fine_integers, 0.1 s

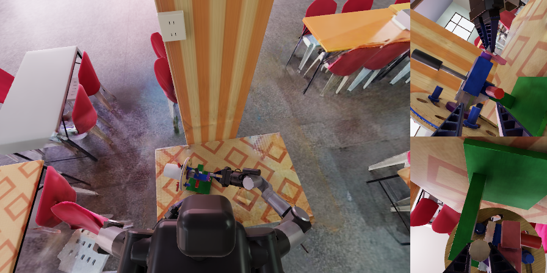R 390 -70 144, 33 69 -65, -94 21 -26, 19. L 227 99 162, 71 -70 6, -33 -41 -85, 35. Camera 37 -32 1314, 48 2 -88, 0 -100 -2
38998,-6982,14392,-15482,17165,4069,1891,22721,9899,16218,-12652,15973,-21468,3536

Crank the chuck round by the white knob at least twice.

38339,-6911,13116,-15465,17195,4104,832,22735,9911,16227,-12647,15975,-21468,3606
